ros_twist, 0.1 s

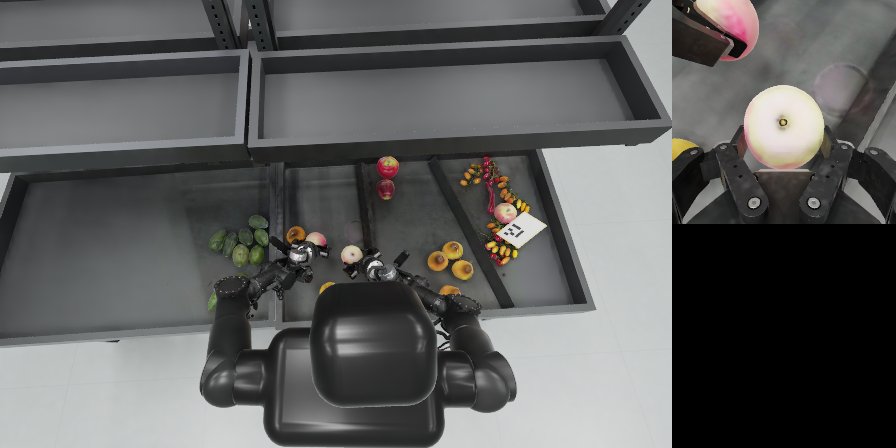R 396 -20 92, 48 41 -78, 65 -76 0, 75. L 451 127 91, 53 -14 -84, 26 97 0, 79. Camera 23 24 1333, 38 2 -92, 2 -100 -1

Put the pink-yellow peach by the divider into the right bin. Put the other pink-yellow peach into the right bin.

right_twist: {linear: {x: 0.009, y: -0.119, z: 0.074}, angular: {x: 0.00, y: 0.01, z: -0.33}}
right_gripper: {position: 0.034}
left_twist: {linear: {x: 0.000, y: 0.000, z: 0.000}, angular: {x: 0.00, y: 0.00, z: 0.00}}
left_gripper: {position: 0.039}
